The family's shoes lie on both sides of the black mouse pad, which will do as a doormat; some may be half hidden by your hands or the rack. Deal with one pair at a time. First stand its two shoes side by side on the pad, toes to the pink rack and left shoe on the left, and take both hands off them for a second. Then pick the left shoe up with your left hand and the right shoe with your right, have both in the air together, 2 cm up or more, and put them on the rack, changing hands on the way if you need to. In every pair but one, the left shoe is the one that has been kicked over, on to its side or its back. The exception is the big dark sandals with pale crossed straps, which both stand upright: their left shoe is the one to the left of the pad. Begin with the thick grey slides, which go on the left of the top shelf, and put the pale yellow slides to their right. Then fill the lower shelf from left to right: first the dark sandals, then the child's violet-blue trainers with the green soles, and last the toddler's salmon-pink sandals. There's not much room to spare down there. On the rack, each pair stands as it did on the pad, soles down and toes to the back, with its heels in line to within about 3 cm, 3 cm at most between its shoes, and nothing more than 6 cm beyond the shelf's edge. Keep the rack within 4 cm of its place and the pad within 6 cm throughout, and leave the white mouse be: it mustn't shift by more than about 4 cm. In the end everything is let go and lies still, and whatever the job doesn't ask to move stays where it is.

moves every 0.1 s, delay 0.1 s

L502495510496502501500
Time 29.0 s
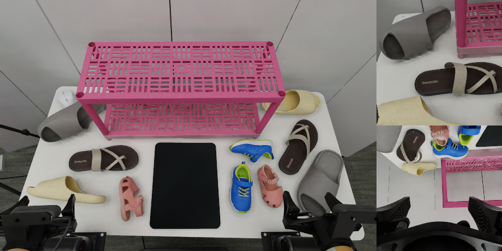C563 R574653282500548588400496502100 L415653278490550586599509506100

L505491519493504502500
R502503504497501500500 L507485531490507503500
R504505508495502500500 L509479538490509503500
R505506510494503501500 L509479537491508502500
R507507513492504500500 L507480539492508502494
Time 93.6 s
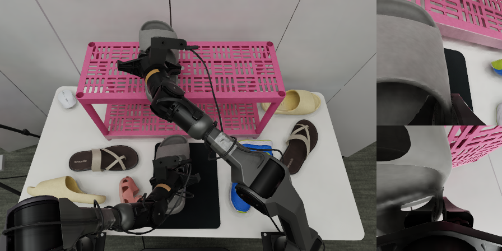C563 R467627373464531588409467475009 L497689312537559571588452494010

R504506503 L508476508502505495491
R504506503 L509476508502506494491
R504506503 L511477508502506494491
R504506502499501499527 L509481506502504495491
R503506502499501499527 L507484505503502496491
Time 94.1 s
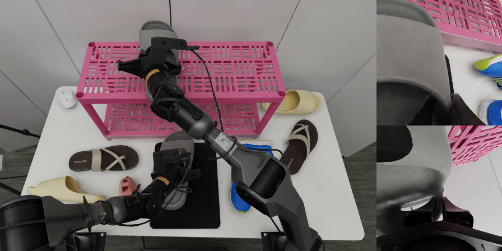C563 R468627373464531588409467475012 L499685314545559568585448489010

R502505502499501499519 L504486504503501498491
R499503499 L503487504503500498491
R499503499 L503487504504500498491
R499503499 L502487505504500498491
R499503499 L502489504503500498491
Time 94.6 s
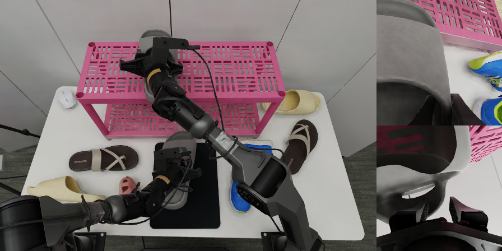C563 R469628374465531588409467476035 L500684314546558567584447488010

R499503499 L501492504
R499503499 L500495503
R504500489 L500497502
R508497479
R518492472498502500500 L502496501500501499491
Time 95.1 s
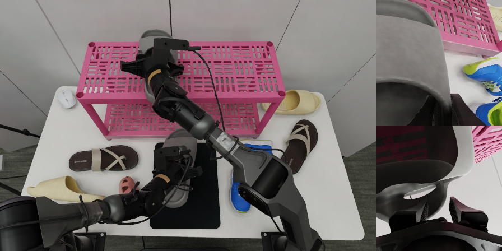C563 R470629372466533588408468477035 L501682314547556568583445487010

R523486469498502501500 L503494502499502498491
R523487475498502501500 L504494502499503498491
R530491486495505501500 L504496500497503498491
R537496495493507501500 L505497498496504498491
R543499499491508501500 L505496498496504497491
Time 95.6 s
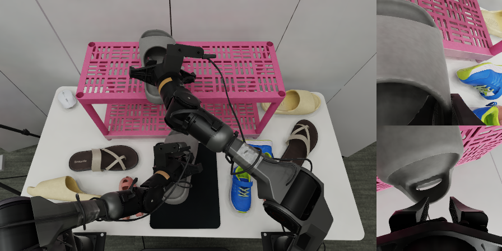C563 R479623362468535588408464481035 L501679316550554568581444485010

R533501502493506500500 L504498498497503498491
R534502505493506500500 L505495498496504497491
R537503507491506500500 L507491499495505496491
R544504508490508501500 L509487499495506496491
R533503506493506500500 L507491498496505497491
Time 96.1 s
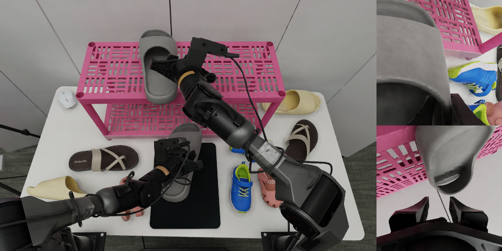C563 R495622364476545586408460496035 L504675317556554563578439482010

R532502506493506501500 L506488497495506497491
R536503508492506501500 L507483498494507497491
R543504510490507501500 L508478498493508496491
R532501507493505501500 L506485498494506497491
R531499507494505501509 L507483495494505498491
